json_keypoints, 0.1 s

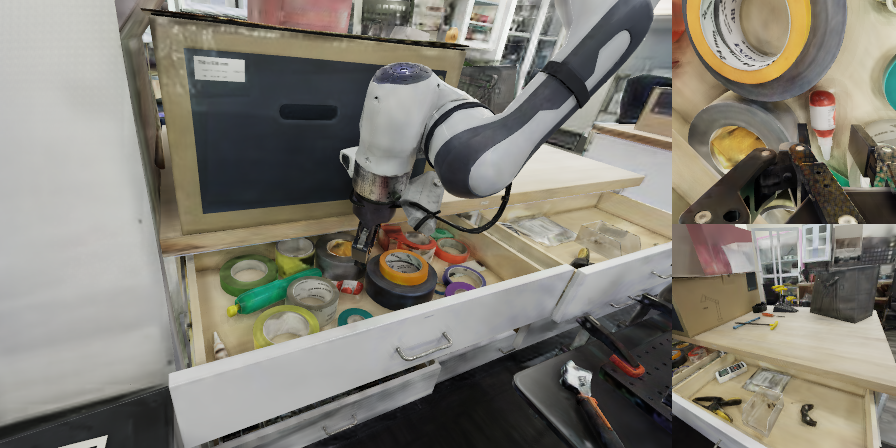R 472 407 -37, 22 -11 -97, -69 68 -24, 36. Camera 33 704 313, 78 -41 -48, -42 -90 9
{"arm": {"points": [445.2, 420.3, 79.0, 491.3, 388.4, -30.7, 452.7, 426.5, -43.8]}}

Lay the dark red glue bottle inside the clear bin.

{"arm": {"points": [453.7, 422.2, 49.3, 502.6, 392.2, -59.8, 460.5, 426.7, -73.7]}}
